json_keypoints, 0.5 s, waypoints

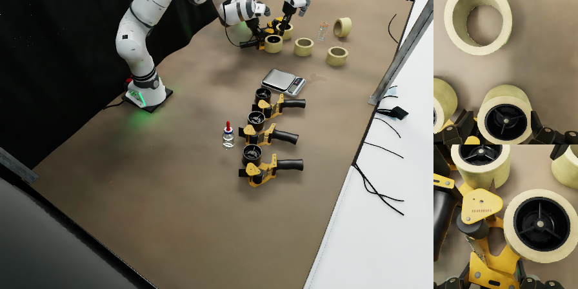R 269 165 60, 23 35 -91, 83 -55 0, 59. L 402 189 121, -12 -2 -99, 11 -99 1, 76. Camera 851 -1134 867, -37 48 -80, 84 54 -6
{"right": {"points": [241.2, 122.8, 169.2, 236.3, 187.0, 60.6, 302.0, 143.3, 60.3]}, "left": {"points": [416.6, 191.7, 240.2, 407.6, 141.8, 121.3, 396.9, 237.1, 120.8]}}

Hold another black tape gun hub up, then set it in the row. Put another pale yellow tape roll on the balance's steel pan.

{"right": {"points": [236.0, 116.7, 188.3, 224.5, 184.7, 79.0, 303.8, 131.2, 79.2]}, "left": {"points": [497.9, 270.9, 225.7, 505.3, 241.7, 105.7, 485.7, 298.7, 105.8]}}
